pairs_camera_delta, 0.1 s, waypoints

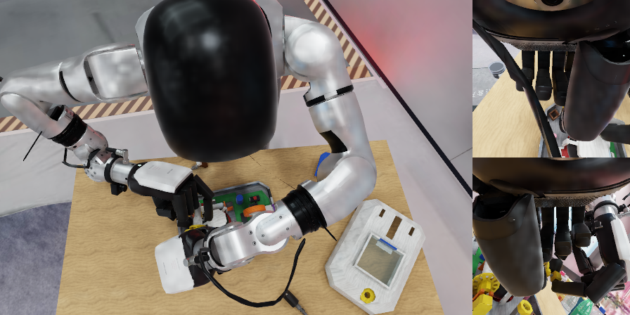R -83 135 617, 41 81 41, 90 -28 -34, 30, tips 5 92 209, -10 170 199, -14 78 131, -32 80 122, -51 87 115. L -79 185 604, 17 -22 96, 93 -28 -22, 14, tips -58 -102 196, -69 -159 185, -50 -79 119, -66 -79 108, -83 -84 96. Camera 895, 0 -40 -92

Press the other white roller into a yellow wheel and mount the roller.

R: position x=-7 y=-26 z=-8 rotation rx=+0.2 ry=-0.5 rz=-0.4 grip=+7 thumb thumb_x=+0 thumb_y=+1 thumb_z=+0 index index_x=+0 index_y=-1 index_z=+0 middle middle_x=+0 middle_y=+0 middle_z=+0 ring ring_x=+0 ring_y=+0 ring_z=+0 | L: position x=+4 y=+0 z=+0 rotation rx=-0.1 ry=+0.1 rz=-1.0 grip=-14 thumb thumb_x=+0 thumb_y=+2 thumb_z=+0 ring ring_x=+0 ring_y=+0 ring_z=+0 little little_x=+0 little_y=+0 little_z=+0
